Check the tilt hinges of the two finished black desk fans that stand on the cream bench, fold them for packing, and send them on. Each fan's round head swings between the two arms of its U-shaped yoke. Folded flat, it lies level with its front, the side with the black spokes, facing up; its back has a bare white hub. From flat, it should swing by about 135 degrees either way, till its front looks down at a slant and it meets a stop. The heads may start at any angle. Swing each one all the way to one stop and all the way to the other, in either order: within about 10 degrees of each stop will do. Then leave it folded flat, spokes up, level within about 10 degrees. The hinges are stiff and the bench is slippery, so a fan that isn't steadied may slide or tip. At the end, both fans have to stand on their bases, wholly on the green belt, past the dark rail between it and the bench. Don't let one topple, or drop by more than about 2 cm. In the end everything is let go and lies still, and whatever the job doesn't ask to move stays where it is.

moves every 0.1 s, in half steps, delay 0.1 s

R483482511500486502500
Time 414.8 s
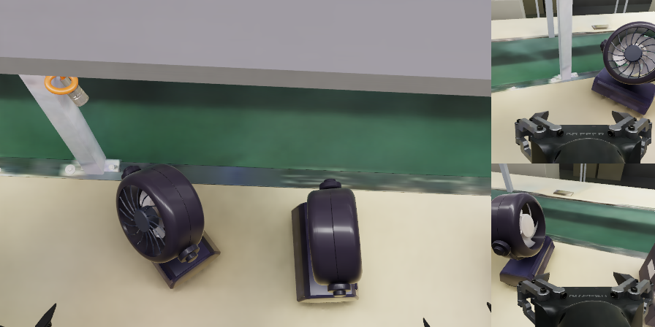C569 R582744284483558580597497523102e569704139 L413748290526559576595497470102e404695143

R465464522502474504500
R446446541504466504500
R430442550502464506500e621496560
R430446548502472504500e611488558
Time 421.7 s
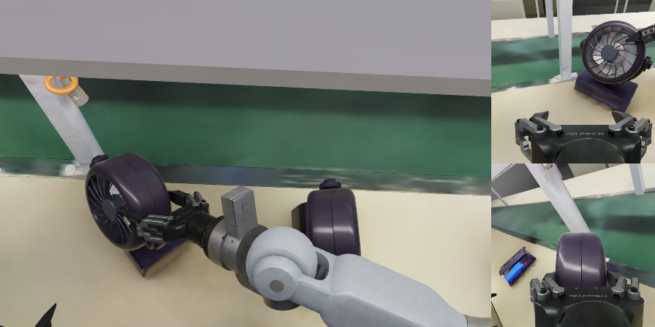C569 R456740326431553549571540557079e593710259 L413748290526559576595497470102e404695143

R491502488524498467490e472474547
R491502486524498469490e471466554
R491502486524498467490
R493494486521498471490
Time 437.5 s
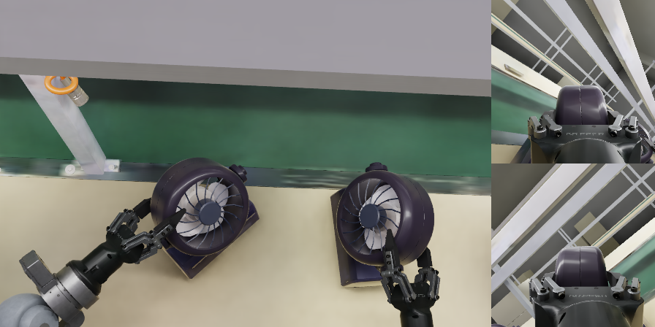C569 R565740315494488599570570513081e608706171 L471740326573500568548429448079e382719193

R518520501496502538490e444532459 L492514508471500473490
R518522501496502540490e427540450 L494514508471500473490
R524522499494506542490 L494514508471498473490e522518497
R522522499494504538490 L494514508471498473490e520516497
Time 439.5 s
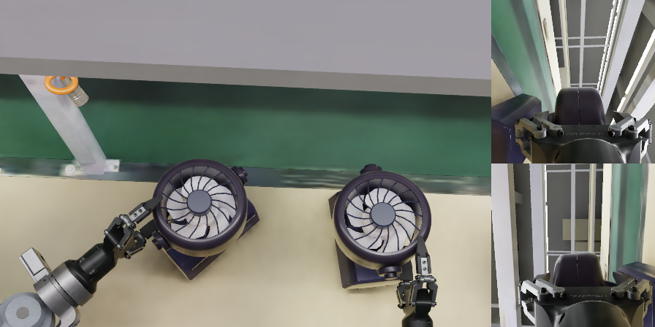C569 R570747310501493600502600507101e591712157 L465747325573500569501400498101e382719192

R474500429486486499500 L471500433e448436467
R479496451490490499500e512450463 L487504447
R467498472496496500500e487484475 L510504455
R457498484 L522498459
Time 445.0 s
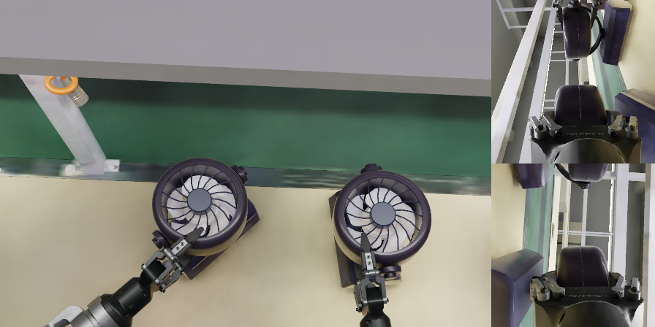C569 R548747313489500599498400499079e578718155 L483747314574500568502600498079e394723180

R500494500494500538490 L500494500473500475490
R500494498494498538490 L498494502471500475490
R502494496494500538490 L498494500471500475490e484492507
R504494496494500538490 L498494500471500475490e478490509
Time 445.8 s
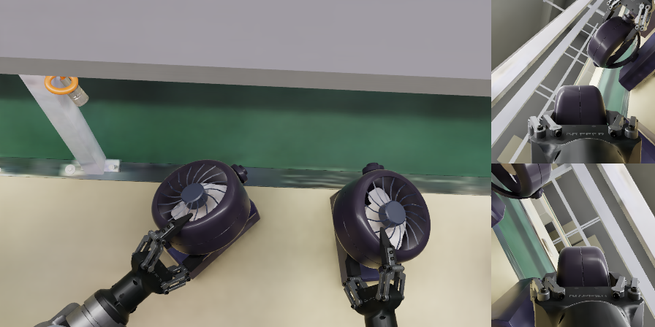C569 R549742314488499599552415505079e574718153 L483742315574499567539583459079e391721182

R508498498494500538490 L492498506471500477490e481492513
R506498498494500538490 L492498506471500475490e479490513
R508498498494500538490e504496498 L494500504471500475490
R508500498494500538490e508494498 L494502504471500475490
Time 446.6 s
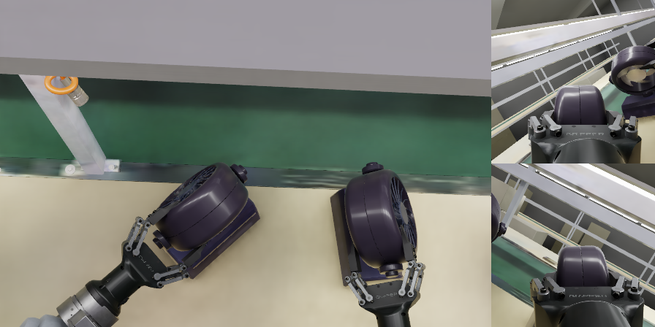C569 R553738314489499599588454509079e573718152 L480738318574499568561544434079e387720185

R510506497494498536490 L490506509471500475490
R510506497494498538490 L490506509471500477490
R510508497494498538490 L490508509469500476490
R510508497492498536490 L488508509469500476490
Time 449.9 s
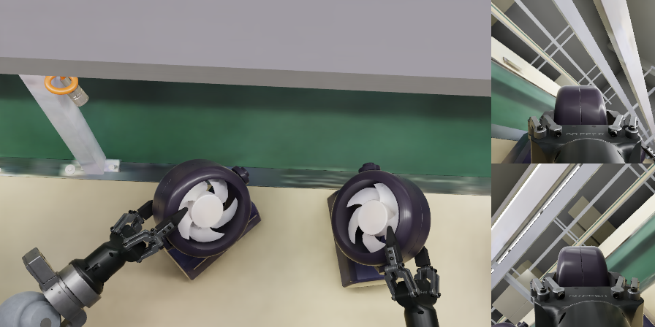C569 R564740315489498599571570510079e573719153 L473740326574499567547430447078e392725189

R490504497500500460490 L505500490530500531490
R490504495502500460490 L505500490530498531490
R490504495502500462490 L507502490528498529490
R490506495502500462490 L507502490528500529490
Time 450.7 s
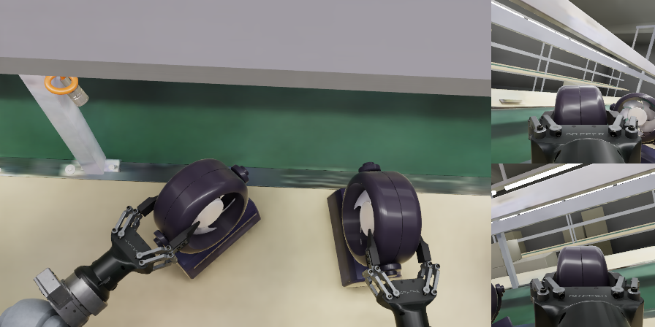C569 R558737315488498599598516512079e577717153 L476737322574498567566483427078e388722187

R490510495502500462490 L507508488528498529490
R490510495502500462490 L507508488528498529490
R490512495502500460490e490500495 L507510488528500529490
R488512495502502460490e488502495 L507510488528500529490
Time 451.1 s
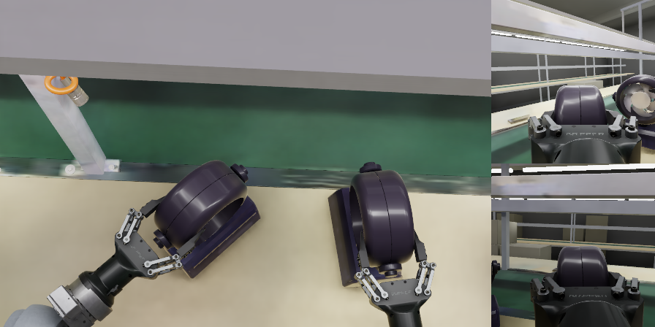C569 R556737315488498599599490512079e577717152 L478737321574499568568509427078e388721186

R488512495502502462490 L507512488528500529490e507500488
R488514495502500462490 L507512488528500529490
R488514495502500462490 L507512488528500529490
R488516497502500462490 L505514488528500529490
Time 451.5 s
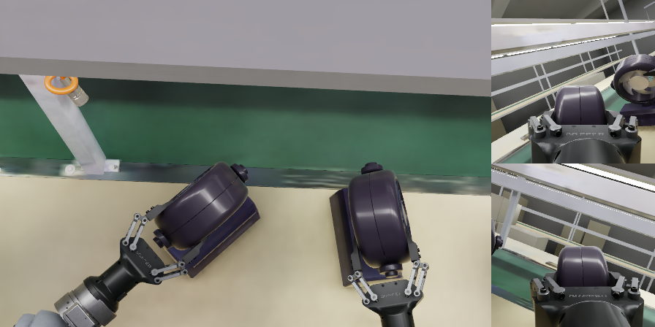C569 R553738314488498599590458510079e575717152 L480738318574499567562541433078e389721184

R488516497502500462490 L505514488527500527490
R488516497502500462490 L505514488527500527490
R488518497502500460490 L507516490527500527490
R488518497502498460490 L507516490528500529490
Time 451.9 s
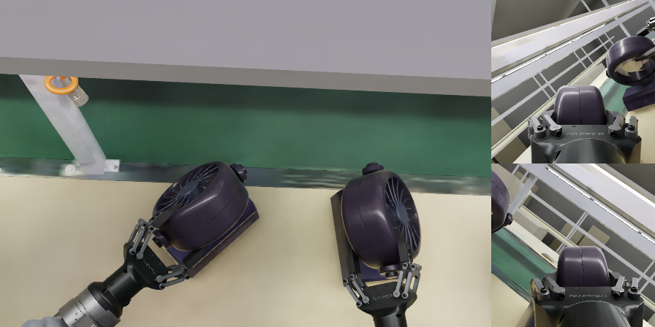C569 R551739314489499599577437508079e576717152 L481740317574499568553563443078e390721183

R490518497502498462490 L505516490527500527490
R490518499502500462490e500502502 L505516490527500527490
R490518499502500462490e498504502 L506516492527500527490
R492518498502500462490 L506516492527502527490
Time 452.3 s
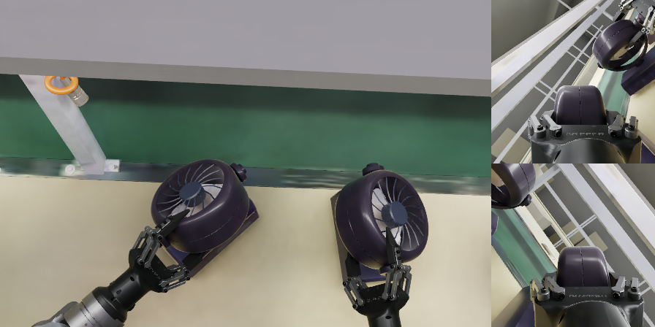C569 R549741313488499599556417506079e577717153 L482742315573499568539583459078e392722181

R492520498502500460490 L504518492527502527490
R492520498504498460490 L504518494530500529490
R492520498504498462490 L504518494529500527490e486494507
R494520498502500462490 L504516494527500527490e482492509
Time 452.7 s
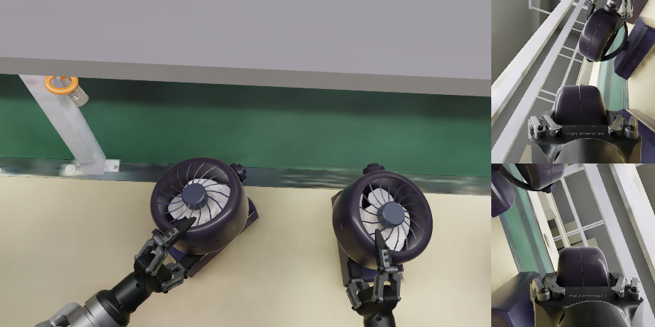C569 R548744313488499599526403502079e578718154 L483745314573499568519597482078e393723181

R496520498502500462490 L504518494528502529490
R496520498502498462490 L504516496527502527490
R498500500501498474490 L502496498517502517490
R498478500499500488490 L502474498509502510490
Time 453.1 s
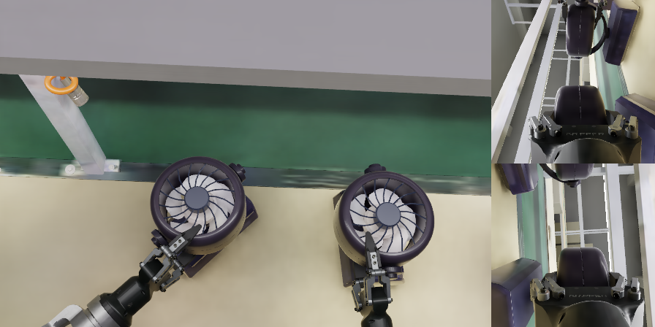C569 R548747313488500599501400500079e580718155 L483747314573500568502600499078e391722181

R498476500 L502472498504502506490
R496480500 L502476500
R496480502 L504478500
R496480502 L504478500
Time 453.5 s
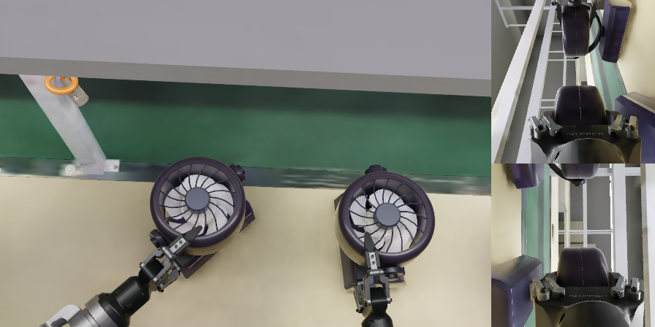C569 R548746313489502599500400502078e581717155 L483747314574502568498600499078e390721181

R496480504 L504478502
R498480504 L504480502
R498482504 L504482502
R498486502 L502486502
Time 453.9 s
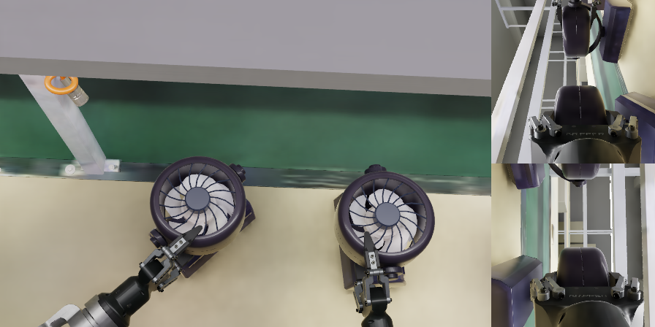C569 R548745313489501599499400501078e581717155 L483746313574502567498600499078e390721181

R498490502 L502490502
R500494502 L500494502
R500496502
hold
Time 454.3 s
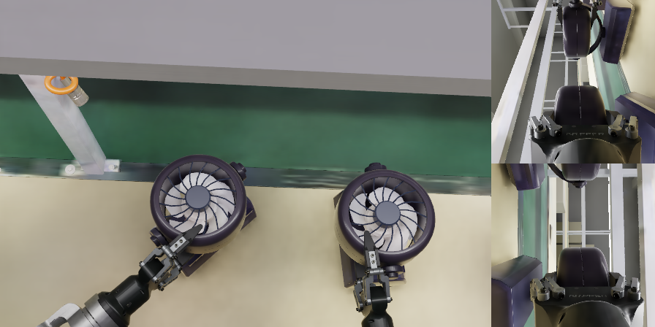C569 R547744313488501599499400501078e581717155 L483745314574501567499600500078e390721182

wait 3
R503500524 L507500522
R506500546 L516500545500498500490
R511502566 L519504563
R512506571498502500490 L521512567498496500490
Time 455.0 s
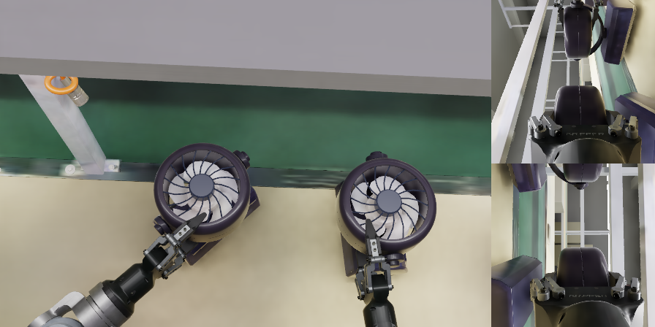C569 R548743319488500599499400500078e581720160 L485743320574500568499600501078e392724186

R510504570 L519512567
R510502570500504500490 L521512567
R510506572 L522512569498496500490
R512508575 L524510571
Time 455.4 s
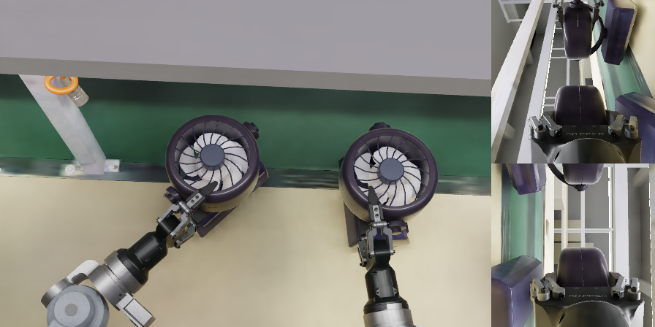C569 R550743333490500599499400500078e580728171 L490743333572500569499600501078e398731197

R506506548 L514512543
R506506546 L512512543
R507510560498502502490 L519514555498498500490
R512506575 L524508571
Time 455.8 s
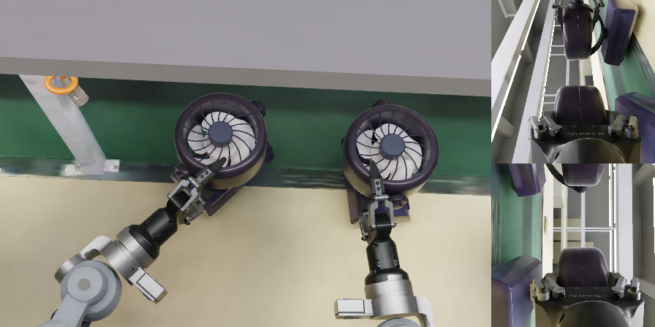C569 R552744346491500600499400500078e579733182 L494743346571499570500600501078e404735207

R506502548 L514510545
R506506546 L514516543496498502490
R507510560498502500490 L521516557
R510506576 L526506573500496502490
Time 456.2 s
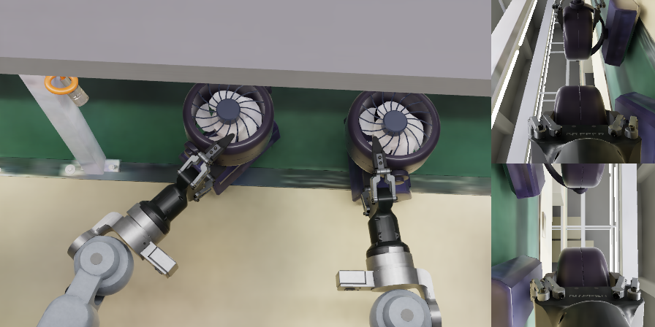C569 R554744357491500600499400500078e578736192 L497744356571500571500600501078e409737217

R506502548 L514506545
R506506548498502500490 L514514541e508498544
R507510560 L521516555e511494558
R507504566 L519508565498498500490
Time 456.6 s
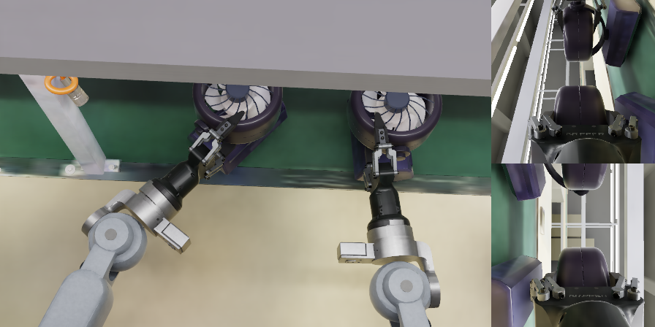C569 R556744368493500600498400500078e577738203 L501744367570500572499600501078e413738226

R506504544 L510506544
R504512534498502502490 L512516531
R502516534 L512518531
R502510534e508496536 L514512531500498500490e500490536
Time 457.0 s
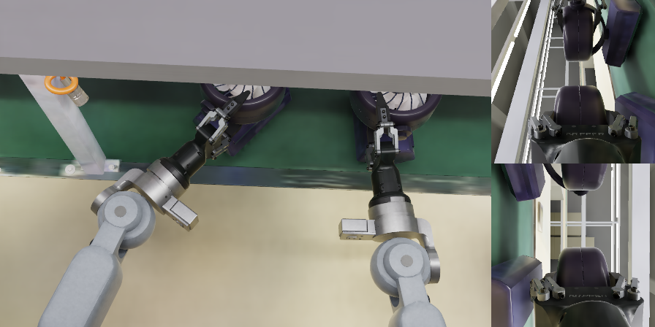C569 R557744375493500600498400500078e576738210 L503744374569500572500600501078e416737234

R501506528e512494531 L511512523e494490530
R503508522 L507514518
R503508514 L503512514
R503510510 L503510512
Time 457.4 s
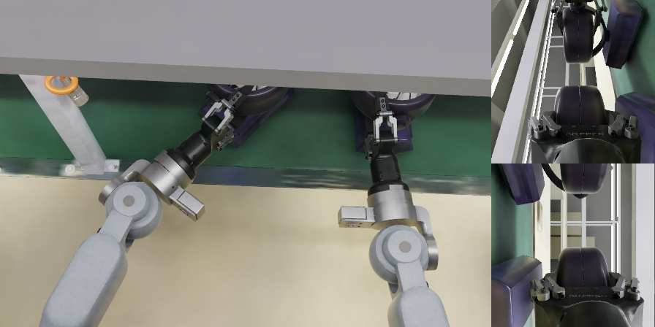C569 R558745380494500600499400500078e577738216 L504745379568499573500600501078e416736239

R499510510 L507512510
R499512510 L506514508
R499512510 L504516508e491492516
R499512510 L505514510e489490519
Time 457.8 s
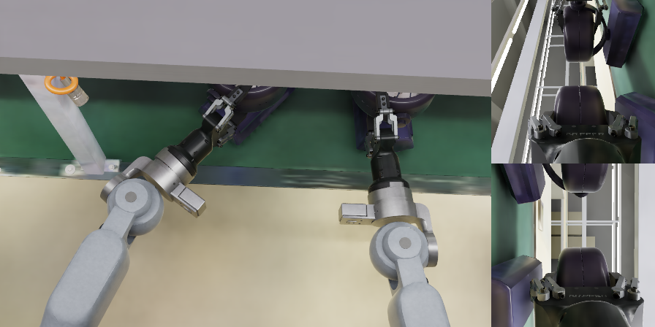C569 R558747382494500600499400500078e577738217 L505746380568499573501600501078e417735241

R498508508e509496512 L502512508
R498508504e510496507 L498510504
R500506502 L500506502
R502506502 L500506502
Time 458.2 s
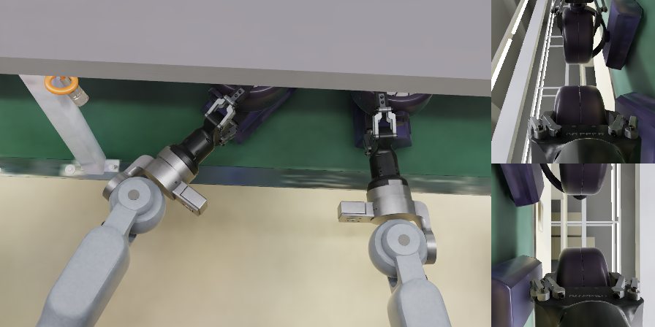C569 R557747383493500600499400500078e577737219 L505747381569499573500600501078e416734243

R502506502 L500506502
R502506500 L500506502
R502506500
R502506500
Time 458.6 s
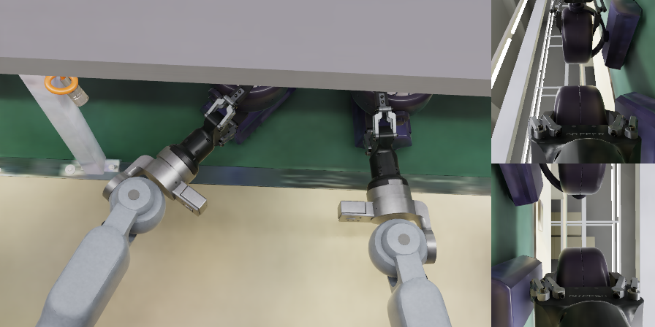C569 R558747383494500600499400500078e577737219 L505748381568500573500600501078e416734243

R500506500
R500506500
R500506500
R500506498
R500504498
R500504498
R500504498
R500504498
R500504498
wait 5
R500504500500502500524 L500500500500498500525
R500502500500502500524 L500500500500498500525
R498502500500500500521 L500502498498500500522
R498502500500500500507 L496512498496500502508
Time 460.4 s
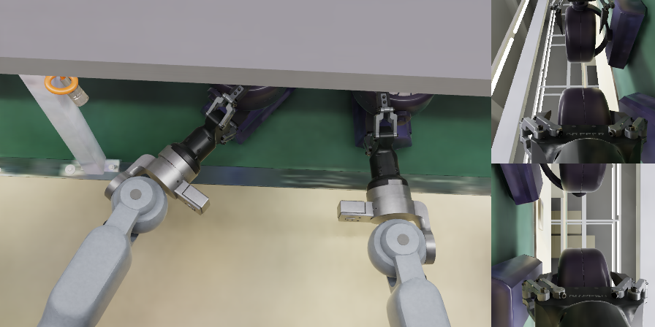C569 R558747383494500600499400500100e577737219 L506746382568499573500600502101e416734243

L496510498
L496508498
L498508498
L498506500
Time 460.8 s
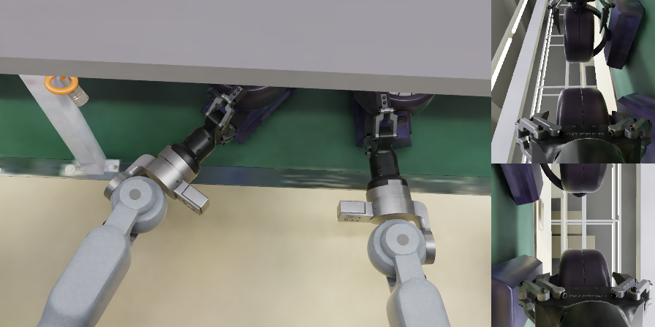C569 R558747383494500600499400500100e577737218 L506747381568499573500600501101e415734242

R500500470 L477504479
R503500440 L458502456
R505500448 L464502462
R505492448 L472490459
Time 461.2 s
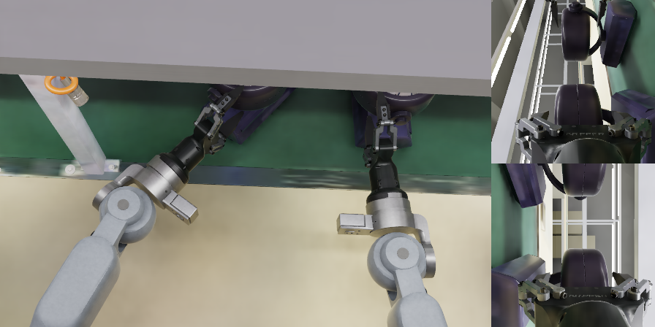C569 R558748376494500600499400500100e578737212 L500748377568501574499600500101e411734238

R505484440 L466484454
R505488434 L457492450
R504490456 L476490467
R506460454 L474458465
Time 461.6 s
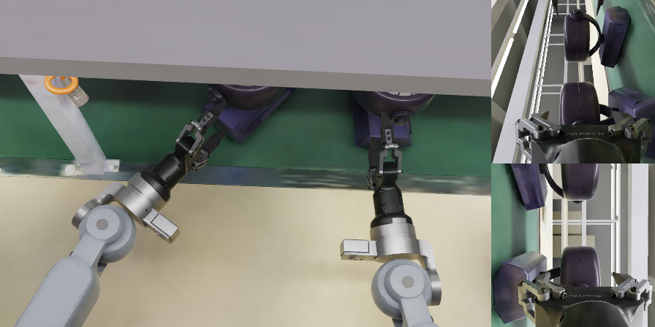C569 R558746364494500600499400500100e582736200 L492747368568500574499600500101e403733228

R507430440 L464428454
R504442458 L474442467
R499474484 L499472486
L506498498
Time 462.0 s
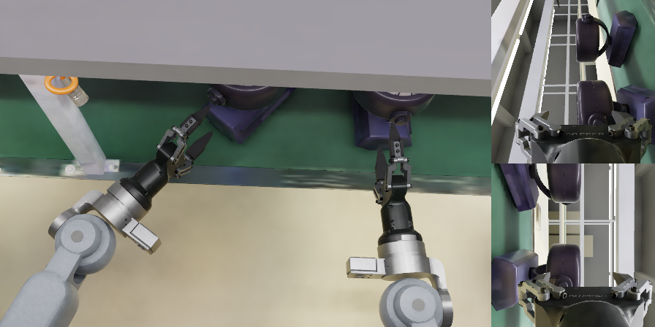C569 R559738357494500600499400500100e585734194 L487738363568500574500600500101e397732223

hold
hold
hold
hold
hold
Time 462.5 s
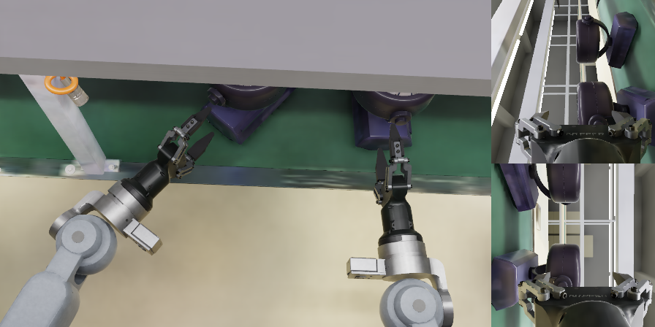C569 R559738357494500600499400500100e585734194 L487738362568500573500600500101e397732223

hold
hold
hold
hold
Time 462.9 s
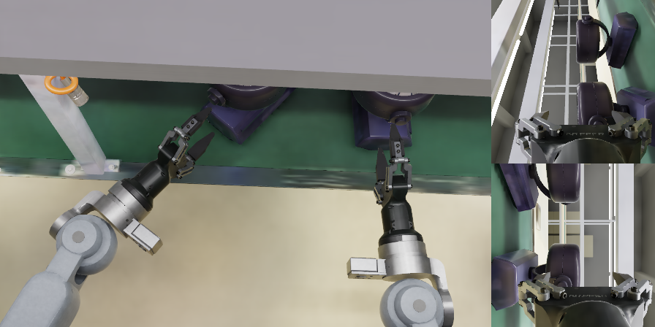C569 R559738357494500600499400500100e585734193 L488738362568500573500600500101e397732223

hold
hold
hold
hold
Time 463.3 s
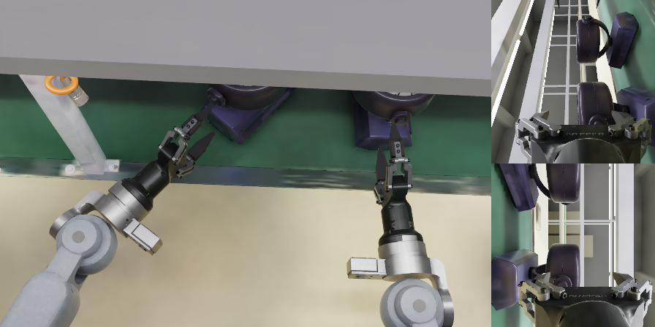C569 R559738357494500600499400500100e585734193 L488738362568500573500600500101e397732223

hold
hold
hold
hold
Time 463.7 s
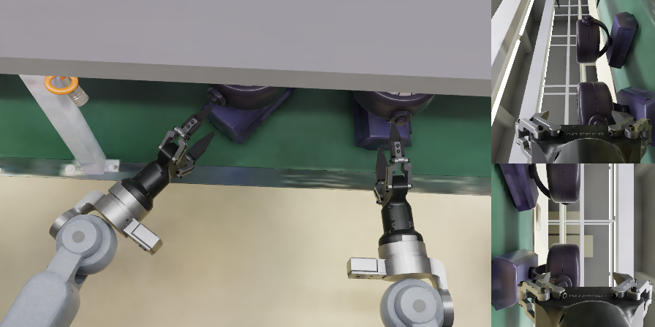C569 R559738357494500600499400500100e585734193 L487738362568500573500600500101e397732223

done
